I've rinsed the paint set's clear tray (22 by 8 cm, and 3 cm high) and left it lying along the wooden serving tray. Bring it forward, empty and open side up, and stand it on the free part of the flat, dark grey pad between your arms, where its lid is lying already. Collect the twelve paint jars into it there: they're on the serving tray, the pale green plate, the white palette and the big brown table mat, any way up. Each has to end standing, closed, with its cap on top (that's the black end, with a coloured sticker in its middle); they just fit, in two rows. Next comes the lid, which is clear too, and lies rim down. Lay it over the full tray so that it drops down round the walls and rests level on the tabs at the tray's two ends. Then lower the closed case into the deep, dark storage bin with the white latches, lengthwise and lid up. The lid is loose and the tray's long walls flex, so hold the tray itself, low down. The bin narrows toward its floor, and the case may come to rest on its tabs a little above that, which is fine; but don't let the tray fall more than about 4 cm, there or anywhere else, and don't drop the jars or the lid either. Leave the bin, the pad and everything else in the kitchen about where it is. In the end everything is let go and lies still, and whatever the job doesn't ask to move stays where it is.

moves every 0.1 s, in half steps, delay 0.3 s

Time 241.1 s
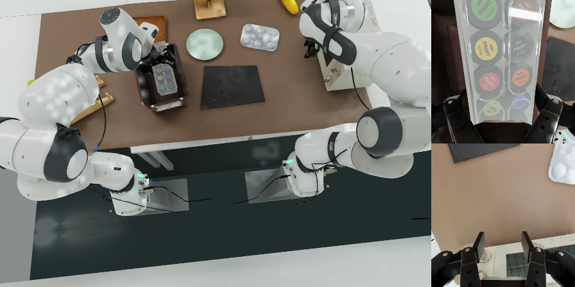C574 R592721418500600499508501600057e607630300 L443733403526596507593473525083e399630288

L503502506
L503498506
L503496506
L502494504
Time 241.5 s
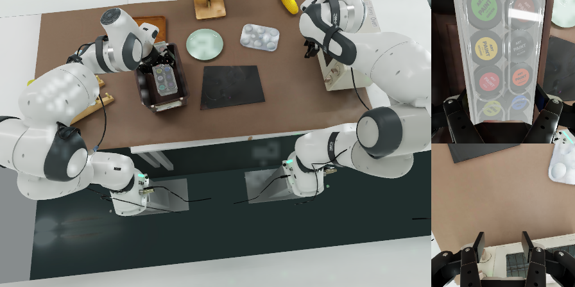C574 R592721418500600499508501600057e607630300 L443734403526596507593473526083e399630289

L500496502
hold
hold
hold
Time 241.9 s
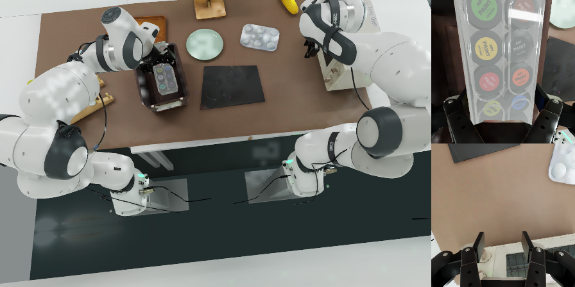C574 R592721418500600499508501600057e607630300 L444734404526596507593473525083e400630290

hold
L498506498
L496512498500500498490
L496530498
L496546498502500496490
L496570498
L496586498506500499490
L496594498
